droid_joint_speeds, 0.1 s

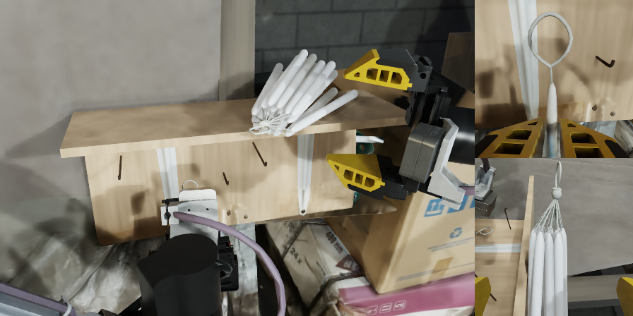R joints 49 46 48 3 -21 -88, 157 -39 291, 34 94 9, -3 -8 100, 90. L joints -67 65 17 51 -61 1, 242 120 117, 100 -9 3, -9 -100 1, 9. Camera -268 158 478, 88 -17 -45, -19 -98 0

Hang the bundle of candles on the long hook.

[0.00, 0.00, 0.00, 0.00, 0.00, 0.00, 0.05, -0.05, 0.56, 0.14, 0.45, 0.00, 0.09, 0.94]
